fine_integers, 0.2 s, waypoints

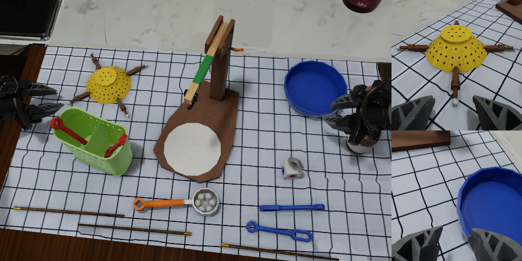R 484 -293 90, 36 52 -78, 90 -42 14, 31. L 498 367 44, 49 -67 -57, -81 -59 0, 39. Camera 88 -12 806, 42 3 -91, 8 -100 0
48388,-29283,9017,-22810,-15380,-9126,3083,49798,36652,4382,21898,-11190,11572,3876

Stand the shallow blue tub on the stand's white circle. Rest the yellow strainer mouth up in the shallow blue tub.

49038,-28622,8954,-22682,-15699,-8750,2958,49702,36628,4134,21914,-11237,11487,3799
